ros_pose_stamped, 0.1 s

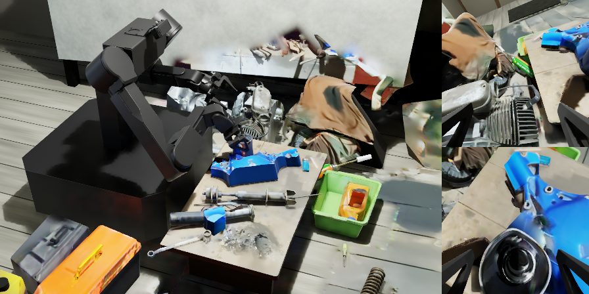R 384 68 101, 56 30 -78, 48 -88 1, 97. L 251 279 150, 92 4 -40, -9 -95 -31, 99. Camera 879 -1521 1215, -29 77 -56, 94 35 0
right_pose: {position: {x: 0.3841, y: 0.0684, z: 0.1010}, orientation: {x: -0.913, y: -0.234, z: -0.324, w: 0.079}}
right_gripper: {position: 0.0969}
left_pose: {position: {x: 0.2515, y: 0.2794, z: 0.1503}, orientation: {x: -0.826, y: 0.124, z: -0.540, w: 0.105}}
left_gripper: {position: 0.0991}

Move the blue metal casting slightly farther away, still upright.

right_pose: {position: {x: 0.3842, y: 0.0675, z: 0.0982}, orientation: {x: -0.915, y: -0.231, z: -0.320, w: 0.079}}
right_gripper: {position: 0.0979}
left_pose: {position: {x: 0.2515, y: 0.2794, z: 0.1500}, orientation: {x: -0.826, y: 0.124, z: -0.540, w: 0.105}}
left_gripper: {position: 0.0997}
